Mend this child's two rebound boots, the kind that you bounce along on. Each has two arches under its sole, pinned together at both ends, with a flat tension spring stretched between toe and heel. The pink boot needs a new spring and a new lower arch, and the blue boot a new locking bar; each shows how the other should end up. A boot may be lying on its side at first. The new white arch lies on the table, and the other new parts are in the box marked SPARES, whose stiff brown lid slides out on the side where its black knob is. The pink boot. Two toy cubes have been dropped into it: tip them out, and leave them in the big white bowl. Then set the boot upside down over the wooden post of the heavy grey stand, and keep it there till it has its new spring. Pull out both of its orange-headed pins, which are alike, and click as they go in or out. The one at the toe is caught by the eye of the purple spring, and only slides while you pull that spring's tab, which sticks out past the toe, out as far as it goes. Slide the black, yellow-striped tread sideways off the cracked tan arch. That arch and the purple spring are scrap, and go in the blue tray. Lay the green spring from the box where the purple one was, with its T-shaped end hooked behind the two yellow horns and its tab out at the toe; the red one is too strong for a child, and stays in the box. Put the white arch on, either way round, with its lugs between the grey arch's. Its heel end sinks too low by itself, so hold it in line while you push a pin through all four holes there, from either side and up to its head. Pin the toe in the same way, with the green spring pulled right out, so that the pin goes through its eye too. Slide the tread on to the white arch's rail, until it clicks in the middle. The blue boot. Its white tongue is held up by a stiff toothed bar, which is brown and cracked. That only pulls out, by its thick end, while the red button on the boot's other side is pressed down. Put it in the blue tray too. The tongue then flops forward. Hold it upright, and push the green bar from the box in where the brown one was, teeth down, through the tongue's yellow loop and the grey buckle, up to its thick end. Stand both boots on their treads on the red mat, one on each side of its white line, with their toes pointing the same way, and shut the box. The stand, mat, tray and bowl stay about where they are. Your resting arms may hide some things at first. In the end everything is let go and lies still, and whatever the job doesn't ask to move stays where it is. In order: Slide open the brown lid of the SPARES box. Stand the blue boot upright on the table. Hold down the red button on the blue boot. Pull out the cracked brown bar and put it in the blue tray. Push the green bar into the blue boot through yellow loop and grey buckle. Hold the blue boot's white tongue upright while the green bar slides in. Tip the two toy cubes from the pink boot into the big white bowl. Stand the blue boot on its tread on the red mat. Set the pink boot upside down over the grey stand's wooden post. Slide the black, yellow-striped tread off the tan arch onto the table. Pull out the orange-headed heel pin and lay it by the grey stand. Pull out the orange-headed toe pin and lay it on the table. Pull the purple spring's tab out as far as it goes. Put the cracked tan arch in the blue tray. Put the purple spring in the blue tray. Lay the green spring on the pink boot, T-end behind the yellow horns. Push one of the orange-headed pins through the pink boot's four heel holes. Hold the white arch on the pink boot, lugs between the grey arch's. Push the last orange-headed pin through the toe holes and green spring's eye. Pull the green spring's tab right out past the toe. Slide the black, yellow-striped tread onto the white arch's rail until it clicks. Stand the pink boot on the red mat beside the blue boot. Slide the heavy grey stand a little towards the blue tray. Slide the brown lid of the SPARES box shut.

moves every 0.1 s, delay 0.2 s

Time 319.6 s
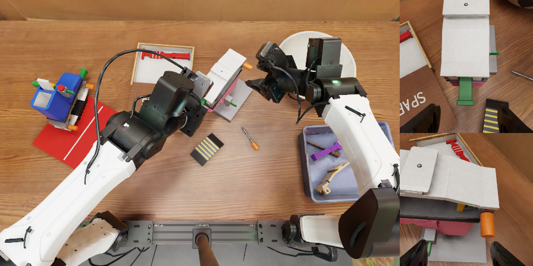C572 R543658342439560553556485582052 L503649318544566560581499442043

R532545469496521492500 L498524501
R532545469494521492500 L498517502
R532546469493522492500 L497517500
R532545469492522492500 L496517498497499501500
